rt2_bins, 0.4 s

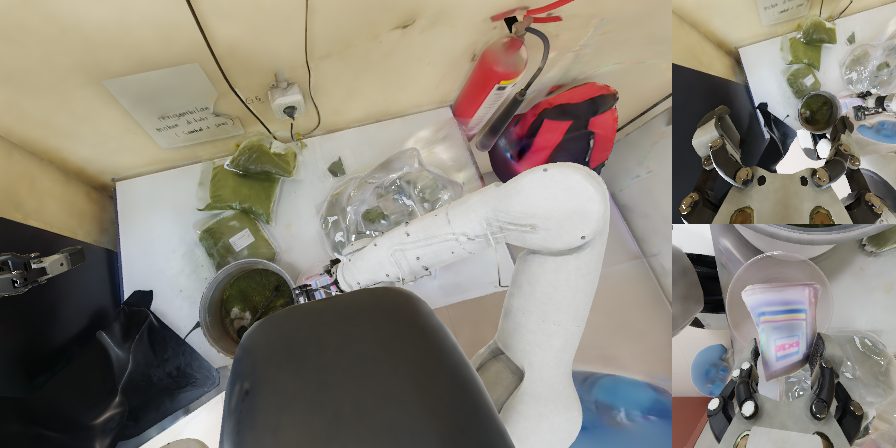R 256 -32 101, 3 28 -96, 99 10 6, 73. L 361 350 515, 54 -15 -83, -26 -97 1, 120. Camera 175 -18 951, 27 -7 -96, -25 -97 0

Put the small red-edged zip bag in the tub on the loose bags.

0 128 129 111 124 129 129 174 128 128 128 128 128 128 0
